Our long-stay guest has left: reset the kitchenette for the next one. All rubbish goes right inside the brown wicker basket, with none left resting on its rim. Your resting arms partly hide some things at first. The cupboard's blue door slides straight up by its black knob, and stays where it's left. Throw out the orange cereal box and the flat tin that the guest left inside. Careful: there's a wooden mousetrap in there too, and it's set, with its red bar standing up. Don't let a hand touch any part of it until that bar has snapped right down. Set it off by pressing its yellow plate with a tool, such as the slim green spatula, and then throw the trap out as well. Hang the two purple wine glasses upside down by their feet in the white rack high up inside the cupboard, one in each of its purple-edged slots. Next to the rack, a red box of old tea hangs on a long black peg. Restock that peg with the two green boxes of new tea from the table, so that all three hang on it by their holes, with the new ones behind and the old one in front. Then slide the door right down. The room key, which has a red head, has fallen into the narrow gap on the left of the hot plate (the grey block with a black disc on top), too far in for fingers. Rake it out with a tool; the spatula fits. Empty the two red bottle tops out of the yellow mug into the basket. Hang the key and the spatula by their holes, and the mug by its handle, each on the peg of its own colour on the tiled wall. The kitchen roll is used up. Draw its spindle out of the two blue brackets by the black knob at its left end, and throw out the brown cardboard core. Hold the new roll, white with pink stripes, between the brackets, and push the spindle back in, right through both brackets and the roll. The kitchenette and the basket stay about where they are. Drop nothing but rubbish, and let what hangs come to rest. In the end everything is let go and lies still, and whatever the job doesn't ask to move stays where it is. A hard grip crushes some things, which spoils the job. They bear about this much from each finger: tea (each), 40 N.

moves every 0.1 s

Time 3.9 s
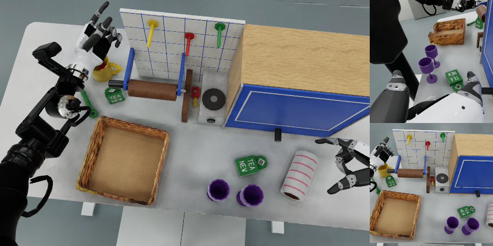C571 R571645276405527487494525597091e611594197 L453638369559435548479545587096e409636260

R503498502496502507500 L495494494502502506495
R506495505493505514500 L490489489504504512495
R507496506492506516500 L486490488506504516500
R506497504492506516500 L488493489507504518500
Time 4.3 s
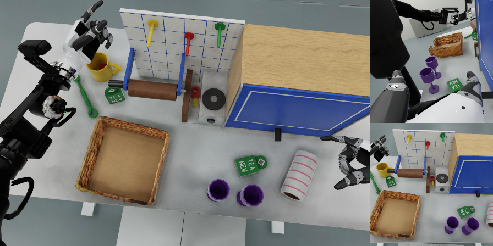C571 R573643277401508493496532595091e611597198 L450635365572444540477535591093e402633258

R506498504492507516500 L489495490508504518500
R507498503492507516500 L490495491508504517500
R507499502493508516500 L491497492508503517495
R507500502493508516500 L491497492508503517495
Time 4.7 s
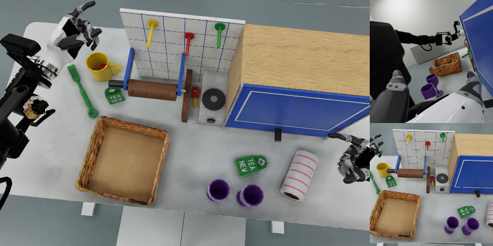C571 R576640279401486503497539592091e611600199 L447634361585458531476520595090e397628257

R507501501492508515500e499512494 L492498492508504517491
R506500501493508515500e499510493 L492498492509504517492
R505505497491508516494 L491499493509503517493
R505501499492508516494 L491500494509503517500
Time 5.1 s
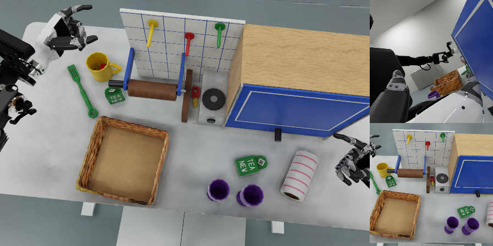C571 R579640280408464518498548588089e611603197 L445634358595477521479502598079e393623257

R505499500493508515500 L492500494509503517494
R505501499493509515500 L492501494508503517500
R505501499493509515500 L492501494508503517495
R504502499492508514500 L493501494509504517500
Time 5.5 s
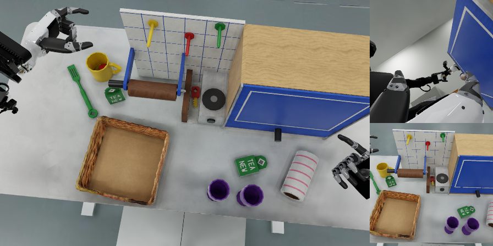C571 R582639281425445536498556583087e611603195 L442636354599503513488483598071e390618257

R504501499493508514495 L493501494509504517494
R503500499493509515495 L492501495508503517495
R503502499492509515495 L493501494508504517495
R502502499492508515500 L494502493508505517500
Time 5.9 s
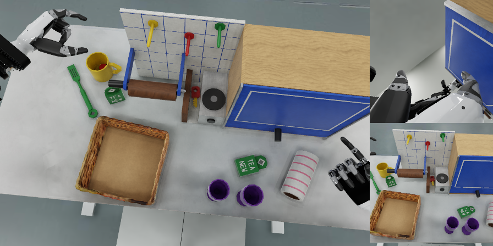C571 R584638281445434551495563577080e611602193 L439637351596526509500470595064e388614256

R502502499492508514500e499498491 L493503494508504516494e495495497
R501502498492508514500e499498491 L494503494509504516495e495496496
R502508495490508515495 L494504494508505516500
R501505498491508515495 L493505493507505517500
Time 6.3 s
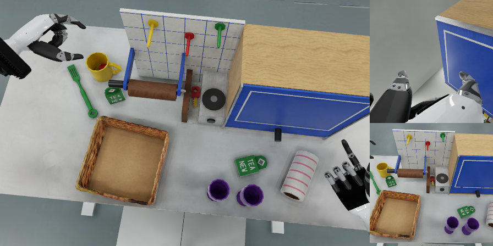C571 R586639281467431564490570571076e611600190 L437640348587548506515460591059e386611255

R500503499491508515500 L493503494508505517494
R499503498491508515500 L494504494508506517494
R499504498491507514500 L494505494508506516493
R499504499491507514500 L494506494508506516495
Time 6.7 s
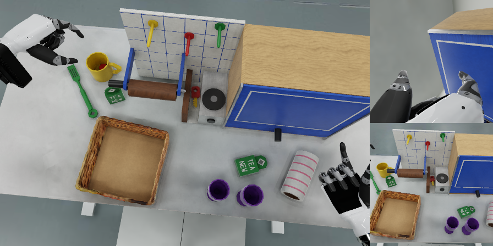C571 R586640281491435575482575563075e611597190 L435643346573568506533456584050e384607254

R498504499491507515493 L494507493507506517494
R497504499491507515493 L494507494507506517495
R497505499490506514495 L494507495507506516489
R497506499490506514500 L494508494507507516491
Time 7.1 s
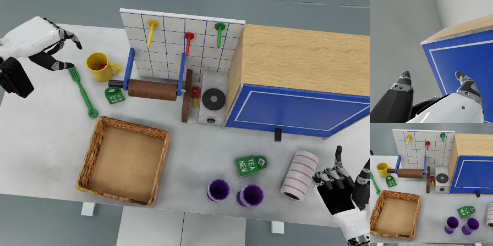C571 R586643281514447583471578555066e611595189 L432647343555583508552459575037e383603253

R497505500491506514500 L494510494507507517493
R495504501491506515500 L494511494506507517500
R495504501490505515500 L495512494506507516494
R494505501490505514500 L495512495506508516500
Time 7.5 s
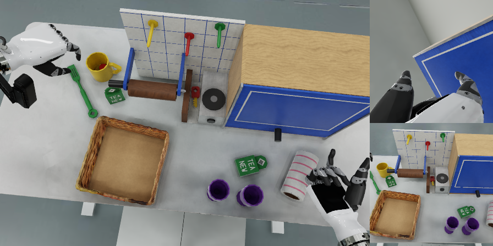C571 R585646281533465588458578546066e611592189 L430653340533594511569467565028e382600252

R494505501491505514494 L494515495505508516500
R493506502491505514494 L495516495506508516500
R493506502490504514495 L495519495505508516500
R493507502490504514500 L496520495505509516500
